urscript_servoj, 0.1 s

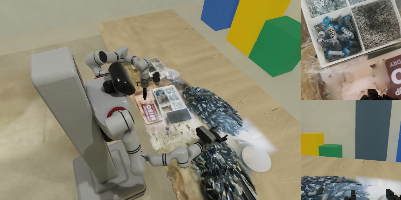R joints 8 113 -59 -87 -108 -48 124, 522 -332 175, 93 25 -25, 26 -97 1, 63. L joints -42 -88 118 107 117 102 -220, 262 186 41, -1 0 -100, -40 -92 0, 0. Camera -59 -686 1105, 25 60 -76, 92 -39 0
servoj([0.1470, 1.9720, -1.0336, -1.5260, -1.8923, -0.8401, 2.1696]) # right
rq_move(0) # right
servoj([-0.7340, -1.5297, 2.0670, 1.8663, 2.0457, 1.7742, -3.8454]) # left
rq_move(253) # left

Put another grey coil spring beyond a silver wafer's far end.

servoj([-0.6736, -1.6097, 2.0261, 1.9302, 2.1343, 1.8518, -4.1488]) # left
rq_move(255) # left
